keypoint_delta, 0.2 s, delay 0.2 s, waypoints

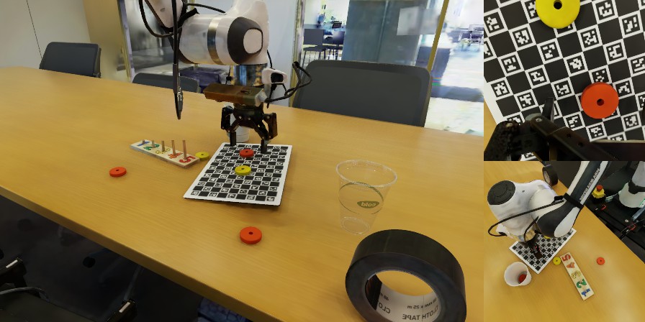R 19 326 743, 1 100 -3, -85 2 52, 88. Camera 352, 0 43 90, 100 -1 0

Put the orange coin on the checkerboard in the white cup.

R499501497499503508497499505
